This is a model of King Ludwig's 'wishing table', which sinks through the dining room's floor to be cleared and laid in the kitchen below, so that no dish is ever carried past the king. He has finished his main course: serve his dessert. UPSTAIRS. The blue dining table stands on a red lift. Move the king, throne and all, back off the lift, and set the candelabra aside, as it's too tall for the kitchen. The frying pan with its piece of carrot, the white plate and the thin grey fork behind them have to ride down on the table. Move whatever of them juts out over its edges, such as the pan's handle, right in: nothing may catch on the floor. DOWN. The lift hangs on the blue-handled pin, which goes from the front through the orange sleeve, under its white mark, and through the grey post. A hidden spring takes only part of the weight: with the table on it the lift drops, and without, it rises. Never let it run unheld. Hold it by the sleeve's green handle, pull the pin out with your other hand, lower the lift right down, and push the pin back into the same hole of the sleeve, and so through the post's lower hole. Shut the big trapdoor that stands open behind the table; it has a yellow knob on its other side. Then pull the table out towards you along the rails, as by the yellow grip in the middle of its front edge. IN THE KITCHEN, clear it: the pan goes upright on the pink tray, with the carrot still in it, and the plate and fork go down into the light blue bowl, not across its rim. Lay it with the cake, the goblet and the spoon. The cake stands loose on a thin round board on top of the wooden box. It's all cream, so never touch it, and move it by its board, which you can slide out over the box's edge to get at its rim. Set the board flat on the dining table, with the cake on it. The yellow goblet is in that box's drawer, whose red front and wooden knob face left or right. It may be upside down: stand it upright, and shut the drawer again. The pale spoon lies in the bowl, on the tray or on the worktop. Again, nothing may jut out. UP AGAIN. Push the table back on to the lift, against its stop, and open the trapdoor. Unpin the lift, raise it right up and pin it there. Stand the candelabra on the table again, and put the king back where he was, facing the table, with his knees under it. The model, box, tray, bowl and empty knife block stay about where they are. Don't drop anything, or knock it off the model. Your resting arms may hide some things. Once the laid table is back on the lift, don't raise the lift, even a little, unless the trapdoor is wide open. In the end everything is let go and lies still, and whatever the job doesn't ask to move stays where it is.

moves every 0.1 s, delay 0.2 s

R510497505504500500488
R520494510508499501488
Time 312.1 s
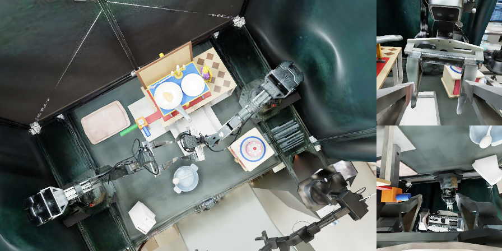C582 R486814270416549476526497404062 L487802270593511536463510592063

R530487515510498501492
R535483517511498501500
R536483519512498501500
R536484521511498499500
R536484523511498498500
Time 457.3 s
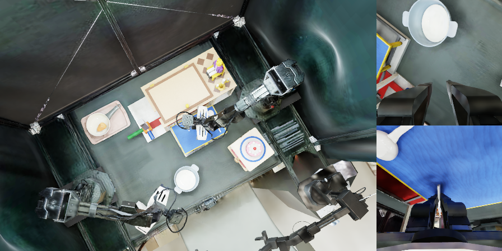C582 R502842302447584506494503400001 L472815227514594531543466584017

hold
R499501500500500500508
R498502499
R498504499
R498503500
R500500500
hold
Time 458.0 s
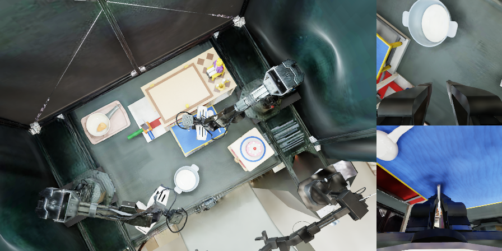C582 R502842302446584506494503400001 L472815227514594531543466584017

hold
hold
hold
hold
hold
hold
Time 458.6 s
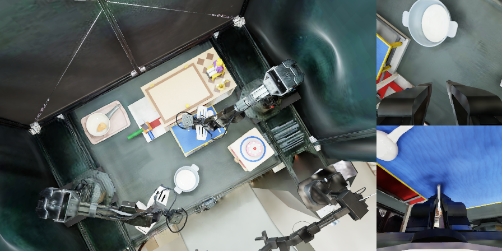C582 R502842302446584506494503400001 L472815227514594531543466584017

R500496499
R501491498
R502487495
R502482491
R504479484499499503500
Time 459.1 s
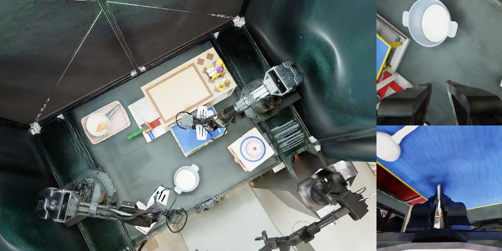C582 R503841302448585507493504400001 L472815227514594531543466584017

R505478480498499503500
R503483484498499503500
R500488491
R498491495
R497492497
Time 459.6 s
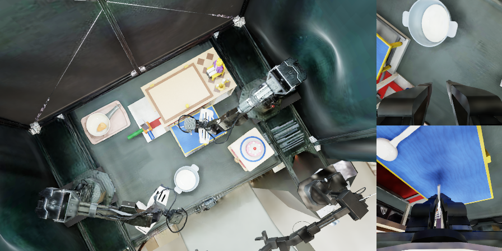C582 R505837298448585507494505400001 L472815227514594531543466584017

R497492496
R498494496
R498496497
R498497499
hold
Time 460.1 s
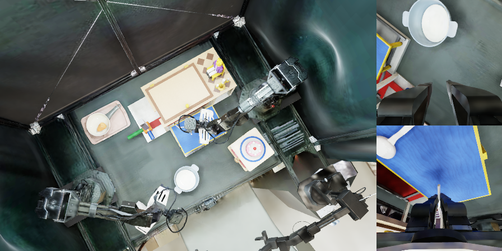C582 R505835297447585506494503400001 L472815227514594531543466584017

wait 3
R500493495
R499485490
R499487482498507497500
R499493477496513495500
R500500469495518493500
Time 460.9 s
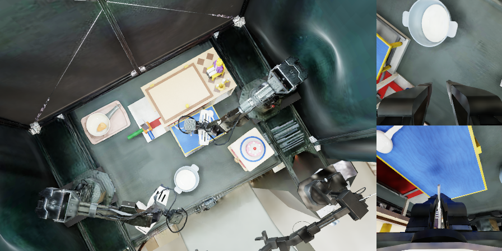C582 R504832295446584506492502400001 L472815227514594531543466584017

R499503464495519492500
R499504459495519491500
R499504459495519491500
R499505459495520491500
R498506460495520491500
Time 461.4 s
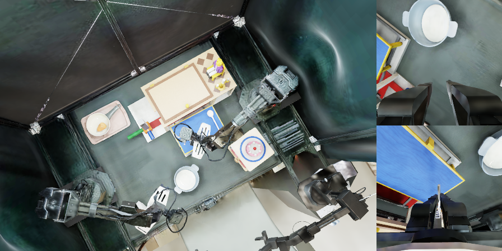C582 R503829280456589511466495406001 L472815227514594531543466584017

R498507460495520491500
R498507460495520492500
R499508460495519492500
R499509459495519492500
R500511460495519491500
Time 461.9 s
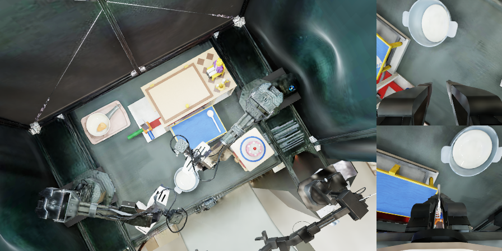C582 R501831262471595514438493422001 L472815227514594531543466584017

R500511460495520492500
R502513461494519492500
R503514461494519492500
R504515463494519492500
R506516465495519492500
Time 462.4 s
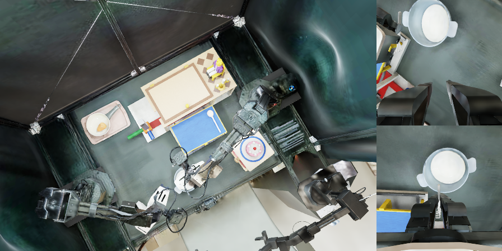C582 R500834246484598512418494443001 L472815227514594531543466584017

R505510478497511494500
R505510484497508496500
R504511487497507496500
R504516489498505497500
R503516492
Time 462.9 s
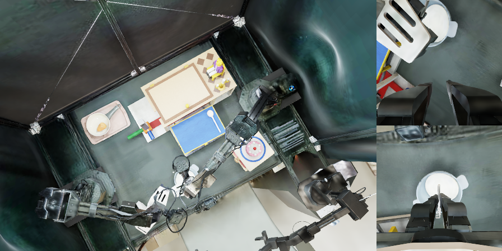C582 R500840233496600507406499465001 L472815227514594531543466584017

R503515496
R503510498
R503509500
R505511501
R505512502
